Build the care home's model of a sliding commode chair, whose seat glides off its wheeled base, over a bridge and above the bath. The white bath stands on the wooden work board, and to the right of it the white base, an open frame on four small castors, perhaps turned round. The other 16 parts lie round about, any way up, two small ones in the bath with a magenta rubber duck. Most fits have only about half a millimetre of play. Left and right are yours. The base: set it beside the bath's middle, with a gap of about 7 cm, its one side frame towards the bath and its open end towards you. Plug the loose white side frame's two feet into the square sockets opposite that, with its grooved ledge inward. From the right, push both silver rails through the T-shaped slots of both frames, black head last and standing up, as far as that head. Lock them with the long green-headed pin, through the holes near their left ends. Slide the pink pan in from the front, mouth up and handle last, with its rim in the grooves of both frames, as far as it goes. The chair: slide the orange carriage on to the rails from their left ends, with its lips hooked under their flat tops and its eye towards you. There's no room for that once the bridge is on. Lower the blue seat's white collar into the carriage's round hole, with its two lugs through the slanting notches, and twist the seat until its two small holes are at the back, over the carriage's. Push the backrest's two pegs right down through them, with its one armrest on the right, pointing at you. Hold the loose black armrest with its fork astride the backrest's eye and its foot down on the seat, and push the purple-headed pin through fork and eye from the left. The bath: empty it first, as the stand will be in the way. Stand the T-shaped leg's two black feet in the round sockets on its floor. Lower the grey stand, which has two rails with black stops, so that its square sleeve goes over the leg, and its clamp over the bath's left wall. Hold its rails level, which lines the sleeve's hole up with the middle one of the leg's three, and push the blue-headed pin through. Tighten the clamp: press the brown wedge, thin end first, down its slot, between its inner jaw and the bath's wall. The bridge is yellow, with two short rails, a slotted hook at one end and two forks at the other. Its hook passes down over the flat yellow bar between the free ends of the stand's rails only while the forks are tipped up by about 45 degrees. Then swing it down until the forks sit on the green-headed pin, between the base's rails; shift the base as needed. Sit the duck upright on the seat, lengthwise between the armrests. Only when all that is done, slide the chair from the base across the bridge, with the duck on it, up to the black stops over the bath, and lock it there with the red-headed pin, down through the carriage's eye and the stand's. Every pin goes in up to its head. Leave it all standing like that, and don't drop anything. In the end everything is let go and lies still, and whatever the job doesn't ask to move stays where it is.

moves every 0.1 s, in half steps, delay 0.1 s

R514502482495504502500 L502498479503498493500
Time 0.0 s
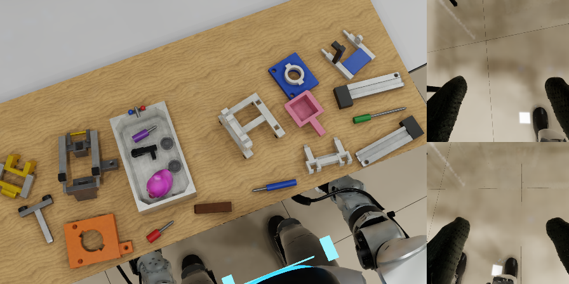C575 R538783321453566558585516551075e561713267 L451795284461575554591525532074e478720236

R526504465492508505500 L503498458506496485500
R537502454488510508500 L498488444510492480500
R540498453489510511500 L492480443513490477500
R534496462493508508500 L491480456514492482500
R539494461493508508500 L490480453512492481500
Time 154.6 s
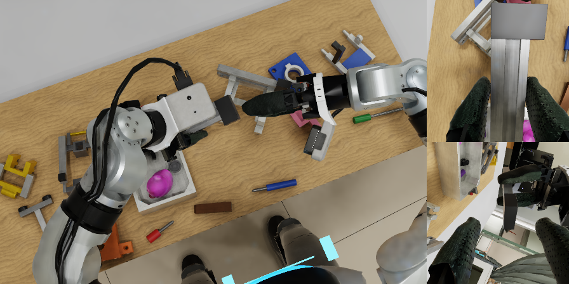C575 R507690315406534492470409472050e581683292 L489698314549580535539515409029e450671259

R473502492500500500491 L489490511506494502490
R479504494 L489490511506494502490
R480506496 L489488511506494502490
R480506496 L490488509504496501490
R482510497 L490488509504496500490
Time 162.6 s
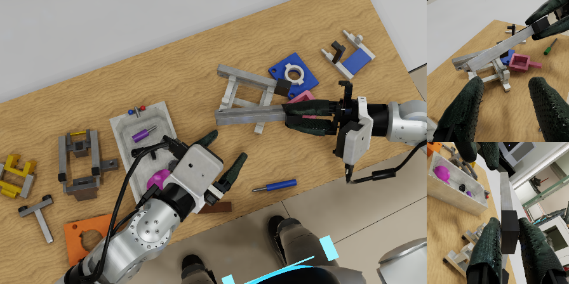C575 R522695314401513509497427568014e595683275 L502696304554537575579508439042e446694242

R534512494469508503490 L524564522483468506500
R526510495475506503490 L524550516486476503500
R527512496475508503490 L512556520484472507500
R536520497469510503490 L516562525483466506500
R543528495461512502490 L528570532486470503500
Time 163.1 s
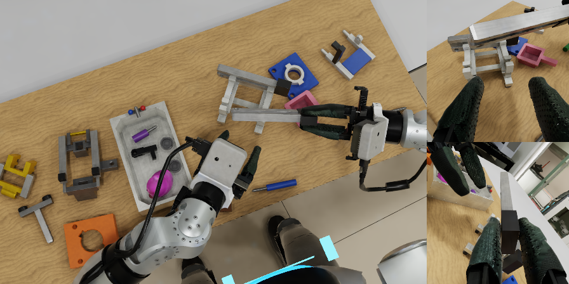C575 R528698313402513514504443582014e597680271 L507707309538546581590504456042e454701250

R540526496463514503490 L523578535490472505500
R526518495474508501490 L511556528498482506500
R526524495472508500490 L508546524500488504500
R530530495466510500490 L508544524503494503500
R534538494458516499490 L508532518
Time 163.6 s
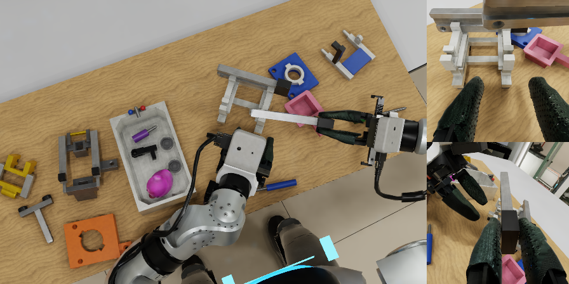C575 R535702313403516519513464593014e599677268 L512719315526551582595503469042e464707253

R532538495458516499490 L503516510
R517524494473510498490 L502504501
R514522492475508499490
R514524491473508498490
R514524492472510500490
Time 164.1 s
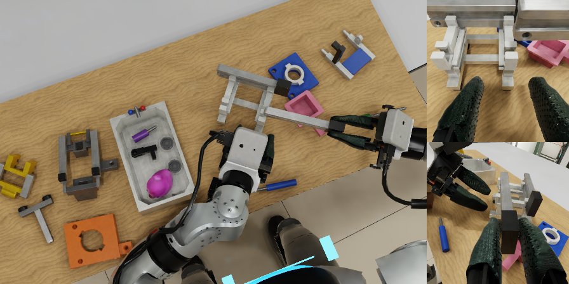C575 R541708314406522526523487596014e600674267 L513722317525550583595503470042e465708253

R510524491481506499490
R506522490487502499490
R506522490492500499490
R507522494492500499490
R507522494494500500490
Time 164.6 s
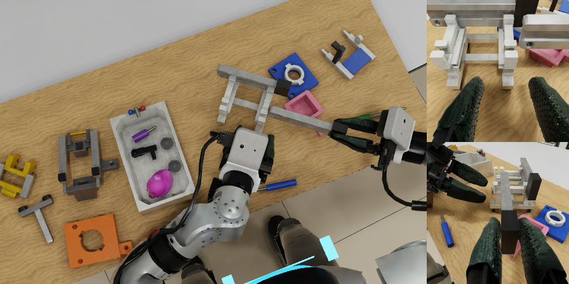C575 R542712314408525529529498596014e600674266 L513722316524550583595504470042e465708253

R505520491494500498490
R505514491
R504508491
R502506490
R502506490
R502508490
R502506490
R502506490
R502506490
R502506490
R502506490
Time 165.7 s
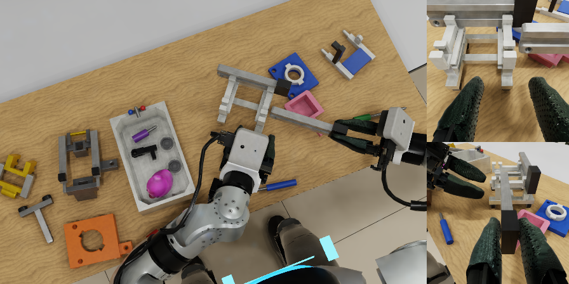C575 R543714314408526529530500595014e600675266 L513722316524550583595504470042e465708253

R501506492
R500504494
hold
hold
hold
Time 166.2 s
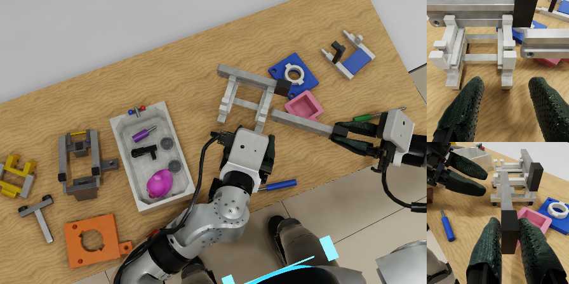C575 R543714313408527529530500595014e600675266 L513722316524550583595504470042e466708253

L505508510501500498496
L507516520503498499500
L505518521
L499514519
L500512517
L501510520
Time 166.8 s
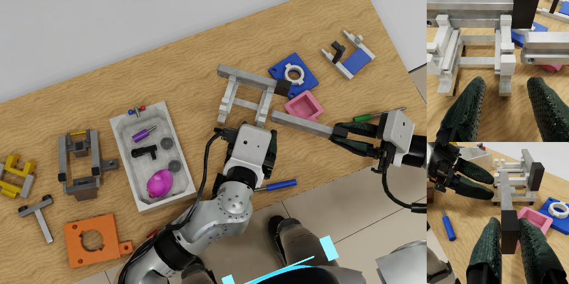C575 R543714313408527528529500596014e600675266 L514724319525549584595503470039e467709254

L501508520
L499506514
L499506513
L499504513
L499504514
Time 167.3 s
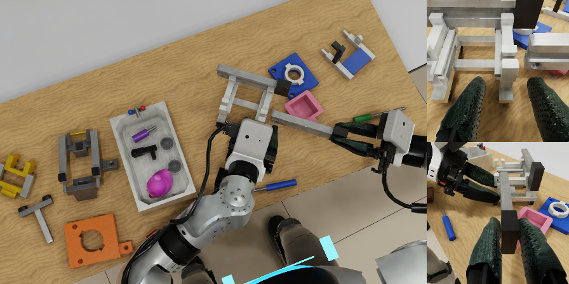C575 R543715313408527528529500596014e600675266 L515726322524549583595503470039e468708255

L499504514
L498502510
L497500507
L498498506
L496498505
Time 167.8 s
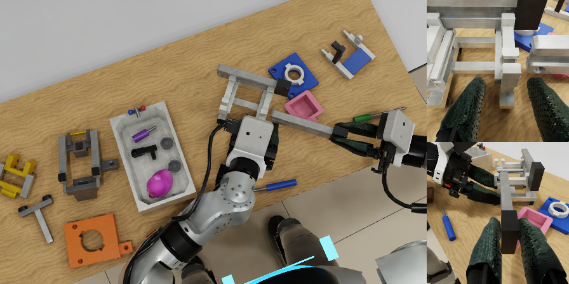C575 R543715313408527528529500596014e600675266 L516727323524550583595503470039e469708255

L499498504
L497496503
L496496505
L499496504
L497498503
L497498503
L497498503
L497498503
L497498503
L496496505
L493496506
L496498505
L497498503
L495498502
L497498503
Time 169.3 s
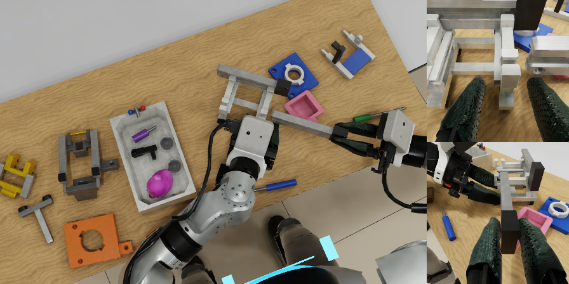C575 R543715313408527528529500596014e600675266 L516727323525549583595503470039e469708255

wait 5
L497500501500500500461
L497500501500500500461
L497500501500500500476
L499500502500500500485
L499500502500500500485
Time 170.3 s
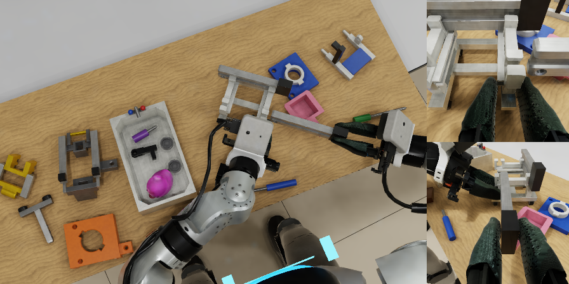C575 R543715313408527528529500596014e600675266 L515727324524549584595503470016e469708256

L497500501500500500485
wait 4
R499500502501496503490
R497500503503492503490
R497500503501494503490
R497500503
hold
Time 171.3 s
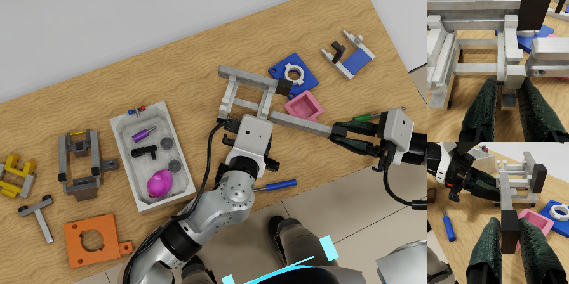C575 R543715313407525526526500596014e600677266 L515727324525549584595503470016e469708256

hold
hold
hold
hold
hold
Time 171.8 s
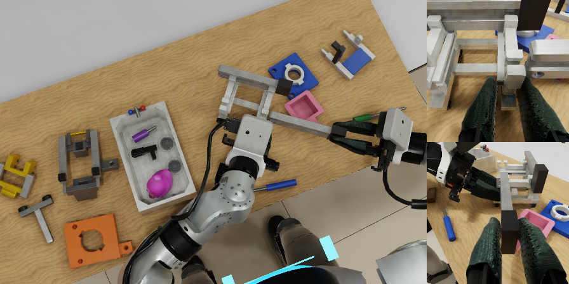C575 R543715313407525525526500597014e600677267 L515727324525549584595503470016e469708256

hold
R498498499 L502500501
R499496497 L503500499
R499496497
R499498497
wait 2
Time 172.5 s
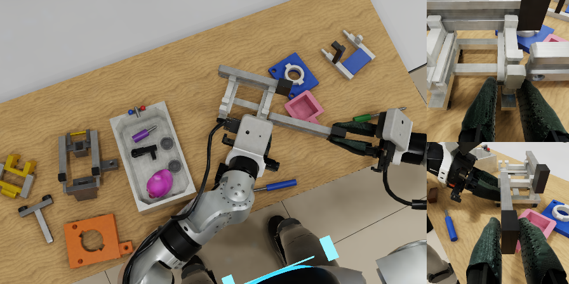C575 R542715313406525525526501597014e600677267 L515727324525549584595503470016e469708256

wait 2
R498498499
R496498500
R494498500
R493500502
R491500501
R489500502
R492502499
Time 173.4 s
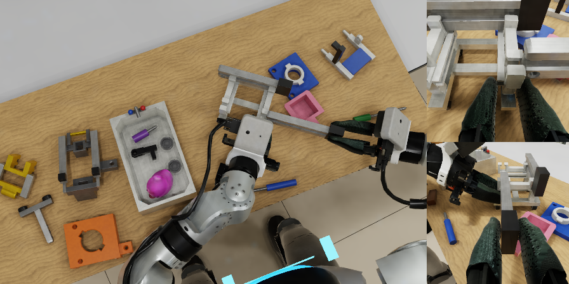C575 R541714313406525525526500597014e600677267 L515727324524549584595503470016e469708256

R496502499
hold
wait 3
R487500501
R476500506
R469500507
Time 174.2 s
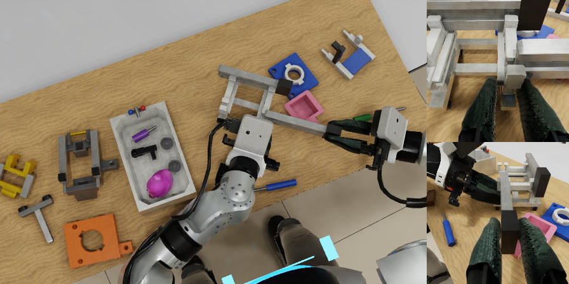C575 R540714314407525525526500597014e599677268 L515727324524549584595503470016e469708256

R469500507
R469500507
R471500508
R471502508
R472502506
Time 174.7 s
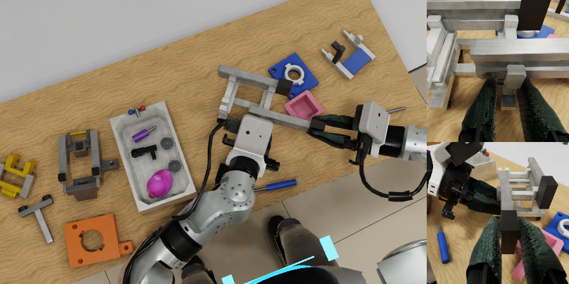C575 R533714316406525524525500597014e598679270 L515727324524549584595503470016e469708256

R481500505
R483500504
R485500505
R483500506
R486500503
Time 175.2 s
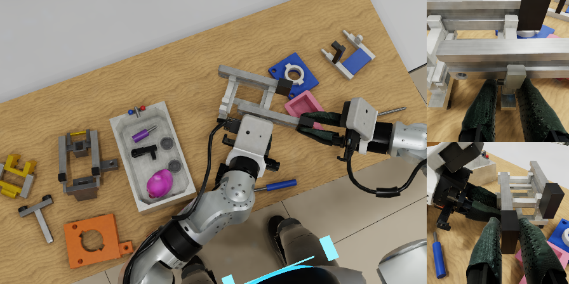C575 R529714317406525524525501597014e597681272 L515727324524549584595503470016e469708256

R488500504
R490500503
R490500503
R490500503
R493500502
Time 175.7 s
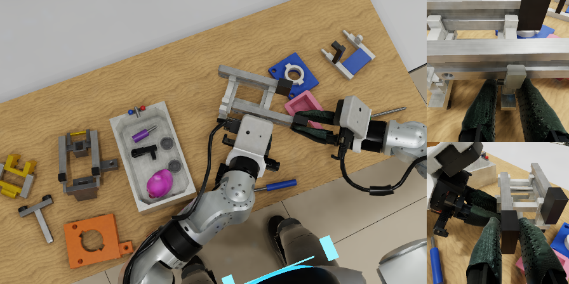C575 R527714318406525524525501597014e596682273 L515727324524549584595503470016e469708256

R497500503
hold
hold
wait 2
R493500502502502501490
R486500503
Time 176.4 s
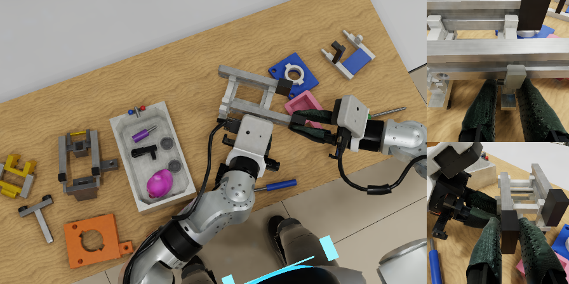C575 R526714318406525524525501597014e596683274 L515727324524549584595503470016e469708256

R483500506
R483500506
R481500505
R480498507
R478498507 L505500498
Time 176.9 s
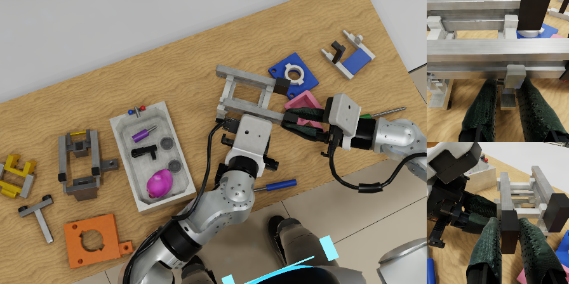C575 R523714319406525525525500597014e594684275 L514727324522549584596505472016e469708256

R479500505 L510500497
R486500503 L510500497
R488500504 L510500497
R485498505 L508500497
R488498504 L508500497
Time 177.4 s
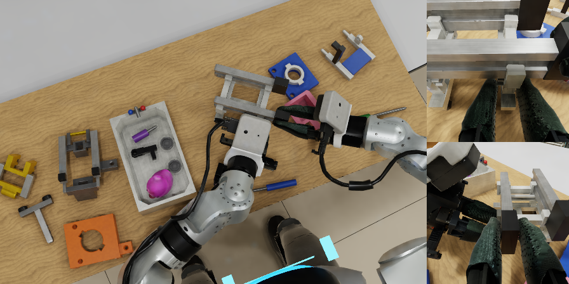C575 R519714320406525525526500597014e593686277 L514727324522549584596505472016e469708256

R490500505 L508500497
R490498503 L507500498
R490498505 L508500497
R490498503 L507500498
R492498503 L507500498
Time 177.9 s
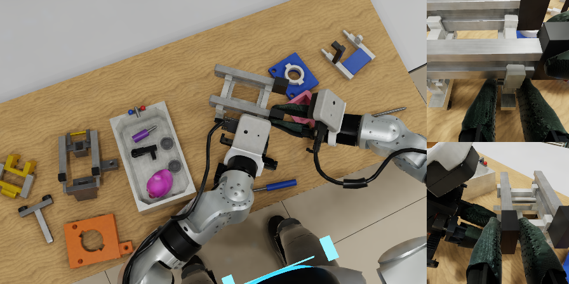C575 R517714321406525525526500597014e592686278 L514727324522549584596505472016e469708256

R495498502 L507500498
R497498501 L507500498
L507500498
L505500498
L505500498
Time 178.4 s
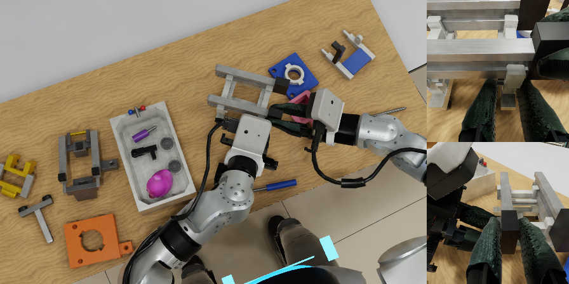C575 R517714321406525525526500597014e592687278 L514727324523549584596504471016e469708256

hold
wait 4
R497500503
R494500504
R496500505
R497500503
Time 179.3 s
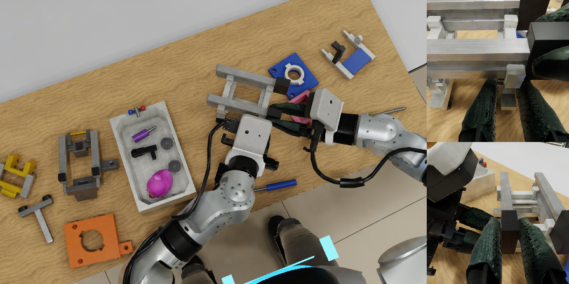C575 R516714321406525525526500597014e591687278 L515727324523549584596504472016e469708256

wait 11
R501500503
hold
hold
hold
hold
hold
R501500503500498500515 L503500499500502500515
R501500503500498500515 L503500499500500500515
R502500501500500500511 L497498501500498500512
L479496509503492503500
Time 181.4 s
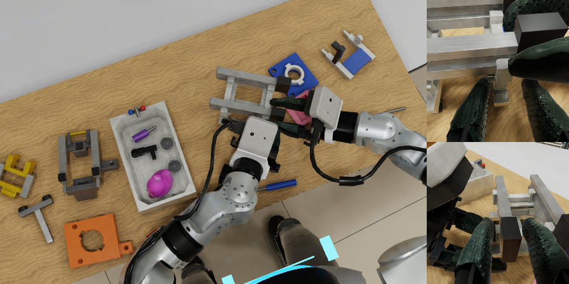C575 R516714322406524525526500597027e591687279 L518727323528550582594502467029e470708256

L477498510503492503500
R501502496 L477498510503490503500
R501504496 L476498512503490503500
L474498511503490503500
R503502499 L474498511503490503500
R512500496 L473492504503490503500
R522498493 L471488497503490503500
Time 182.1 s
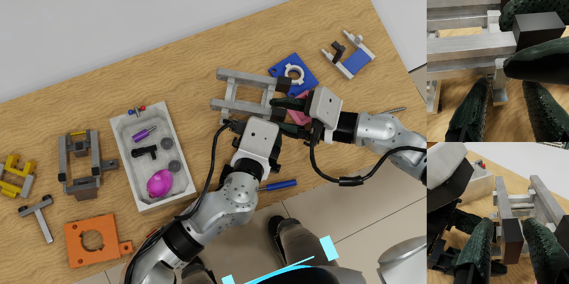C575 R516714322406524525526500597027e591687278 L518727322529550582594502466030e469708256

R527494491 L469484492505490504500
R527488491 L466484493505488504500
R527486491 L464484493504488506500
R527488491 L462488492502486505500
R525488490 L464492499502488505500
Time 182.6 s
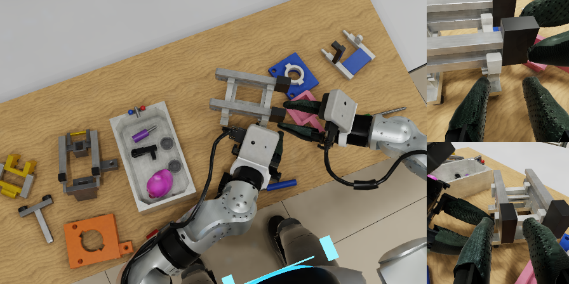C575 R522713320407525526527499596027e594683276 L518724318530549582594501465030e468709254

R527488491 L467498507502488505500
R527488491 L468500511502488505500
R527488491 L467500513502488505500
R531496503500498500500 L467500513502488505500
R537502515501496498500 L467502513502486507500
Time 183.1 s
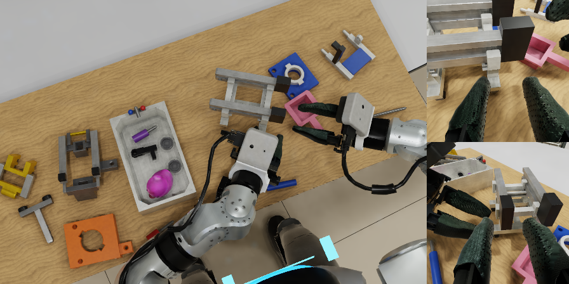C575 R528711318407525526526499596027e597680273 L518723317530549582594501465030e467709253

R536514523503488486500 L469502514504486506500
R531518521505478476500 L469500514504488506500
R528524517506472468500 L472500513502488505500
R534534513504472463500 L470502512502488507500
R537534515502474462500 L470502512502488505500
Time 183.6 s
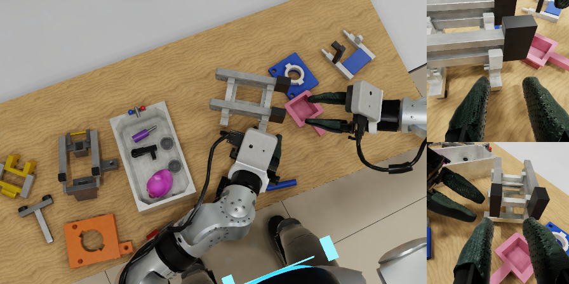C575 R533713322407535513511492599027e595678277 L518724317530549582594501465030e467709253

R539534515503476460500 L471500514502488505500
R544534515501478458500 L471498514504488506500
R546532514501480458500 L469500514504488506500
R551530513502482456500 L471500514504488506500
R553528512502482456500 L469500514502488505500
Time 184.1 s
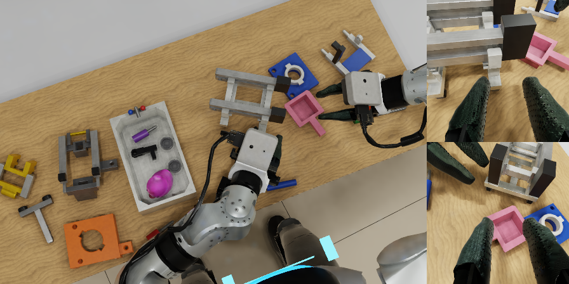C575 R539718325419559498488487598027e591677284 L518724316530549582594501465030e467709253

R556524511502484456500 L469500514502488505500
R560522511503488454500 L472500513502488505500
R563518509501490453500 L469500514504488506500
R565516508502492451500 L469500514504488506500
R565512508504496452500 L469500514502488505500
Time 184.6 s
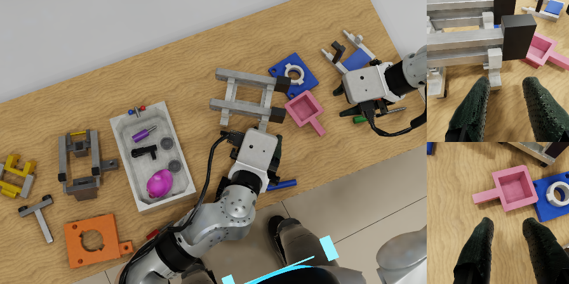C575 R549722327442581491471490595027e588674288 L518724316530549582594501465030e467709253

R567512505504498452500 L469500514504488506500
R564508501503500454500 L469500514504488506500
R560506500503502454500 L469500514504488506500
R545502500502504468500 L469500514502486505500
R539502500501506470500 L469500514502486505500
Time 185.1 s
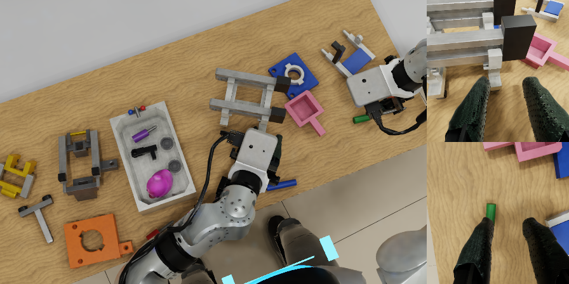C575 R561723328472596493467497594027e588669288 L517724317530549582594501465030e467709253

R539502500501508470500 L474500511502490505500
R539500500503508469500 L479502509500492504500
R530500501502508479500 L480502507500492504500
R523502501501506487500 L480502507501492503500
R523502502500506489500 L481500510501492503500
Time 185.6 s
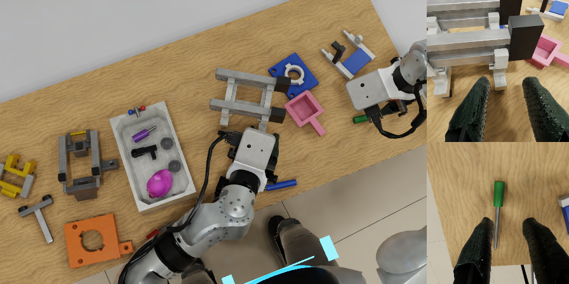C575 R566724328488599495469501595027e589667288 L516724317528549583594502467030e467709253

R523504501500504489500e500486500 L482500508501492503500
R526506499502506490500e501484498 L481500510501492503500
R527508496500506489500 L482500508501492503500
R519508495498506493500 L482500508501492503500
R515502499500504496500 L482500508501492503500
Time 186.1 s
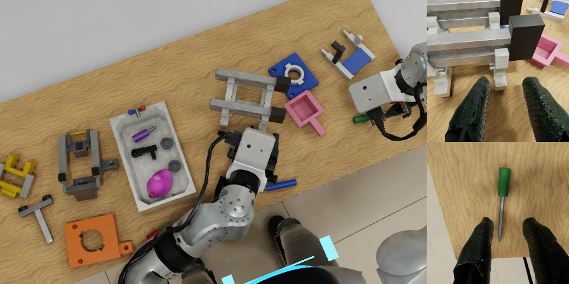C575 R569725328495600496470502595027e588666288 L516724317528549583594502467030e467709253

R512498502 L482500508501492503500
R512498502 L482500508501492503500
R512498502 L486500508501494503500
R512498502 L487502506
R510498502 L487502506
R510498502 L487500506
R510498502 L487500506
R510498502 L487502506
R511498500 L487502506
R510498502 L487500506
R508498501 L487502506
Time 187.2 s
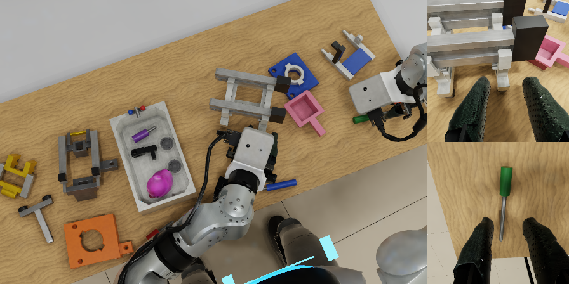C575 R570726327495600496470503595027e588665288 L516723317527549583595502468030e467709253

R508498501 L487502506
R506498500 L487500506
R508498501 L487500506
R508498501 L487500506
R508498501 L487502506
R508498501 L487502506
R508498501 L489500506
R508498501 L490500505
R506500500 L490502505
R504500501 L490502505
L490502505
L490502505
L490502505
L490502505
L490502505
L492502503
L492502503
L492502503
L495500502
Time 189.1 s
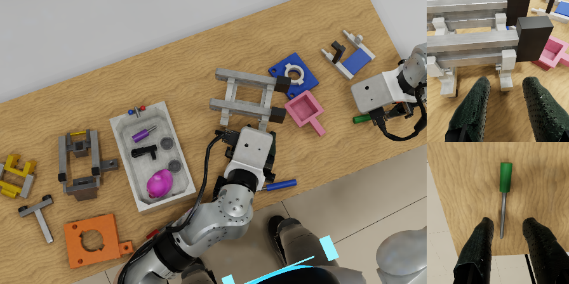C575 R571725328496600496471503596027e589665288 L515723318525549583595503469030e467709253

L495500502
L495502502
L497502501
L497502501
hold
L497502501
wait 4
R501514498500504500500
R503524499500506500500
R503524497
R503520497
